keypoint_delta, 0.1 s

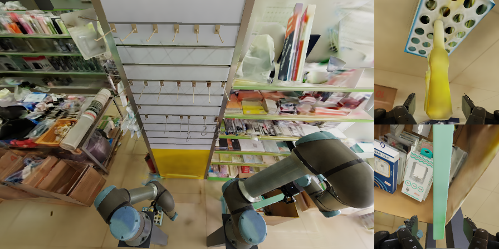R 634 1082 289, -45 88 -13, 28 0 -96, 70. L -394 1782 327, -73 63 -24, 32 1 -95, 70. Camera 2110, 0 74 67, 100 0 0

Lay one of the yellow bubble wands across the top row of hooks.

R500500500499500504502500496 L496507498499499503502499494
